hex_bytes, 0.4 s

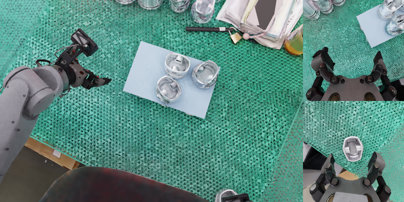R 238 1016 -131, -10 84 53, 98 0 18, 107. L -167 923 283, 47 74 48, 72 0 -70, 120. Camera 1075, 0 98 19, 100 0 0

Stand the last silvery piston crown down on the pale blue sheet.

7A67FC9937F88097FB710800800800800800800000
